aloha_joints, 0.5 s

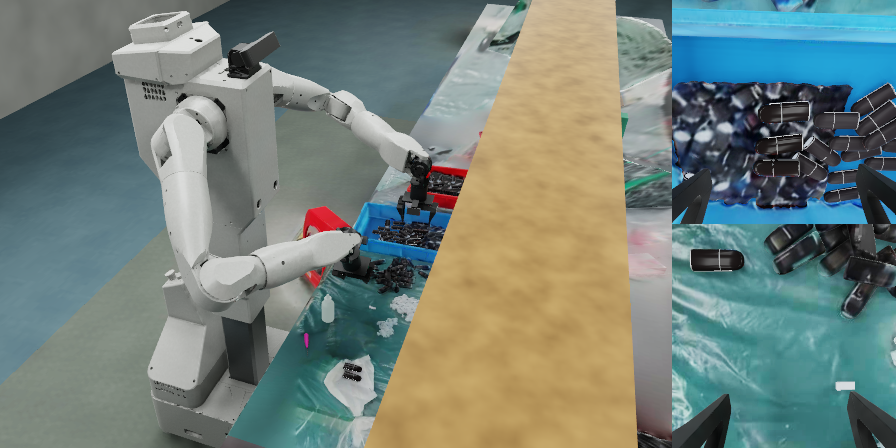R joints -49 -48 81 109 -18 -47 41, 446 -47 94, 2 38 -92, 100 -1 1, 72. L joints 40 55 -56 -95 -19 37 79, 554 301 116, 0 -4 -100, -100 -7 0, 89. Camera 884 -1455 1307, -28 78 -56, 94 34 0
[0.700, 0.969, -0.984, -1.660, -0.333, 0.640, 1.382, 0.98, -0.864, -0.835, 1.413, 1.906, -0.316, -0.827, 0.714, 0.80]

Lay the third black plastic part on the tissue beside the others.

[0.700, 0.969, -0.984, -1.660, -0.333, 0.640, 1.382, 1.00, -0.807, -0.719, 1.415, 1.917, -0.316, -0.923, 0.633, 0.81]
